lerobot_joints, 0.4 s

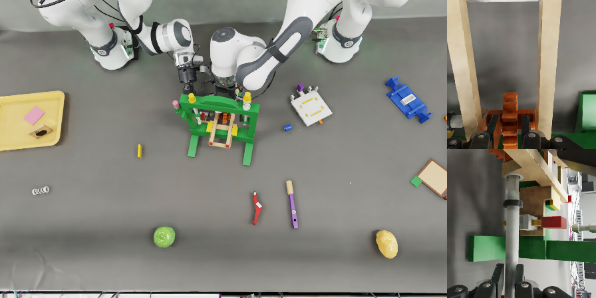R joints 45 26 26 -145 -112 109 80, 315 -132 62, 91 11 -41, 42 -7 90, 12. L joints -26 29 -34 -118 46 142 97, 340 11 84, 23 -2 -97, 15 99 2, 22. Camera 827 39 1061, -32 -4 -95, 0 100 -4
{"right_j1.pos": 44.8, "right_j2.pos": 25.6, "right_j3.pos": 26.3, "right_j4.pos": -145.4, "right_j5.pos": -111.9, "right_j6.pos": 109.2, "right_j7.pos": 80.4, "right_grip.pos": 15, "left_j1.pos": -25.6, "left_j2.pos": 28.9, "left_j3.pos": -33.9, "left_j4.pos": -118.0, "left_j5.pos": 45.6, "left_j6.pos": 141.9, "left_j7.pos": 96.7, "left_grip.pos": 25}

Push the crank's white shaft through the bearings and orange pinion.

{"right_j1.pos": 44.9, "right_j2.pos": 25.9, "right_j3.pos": 26.3, "right_j4.pos": -144.6, "right_j5.pos": -112.1, "right_j6.pos": 109.4, "right_j7.pos": 80.0, "right_grip.pos": 0, "left_j1.pos": -25.6, "left_j2.pos": 28.8, "left_j3.pos": -34.1, "left_j4.pos": -118.0, "left_j5.pos": 45.6, "left_j6.pos": 142.1, "left_j7.pos": 97.2, "left_grip.pos": 35}
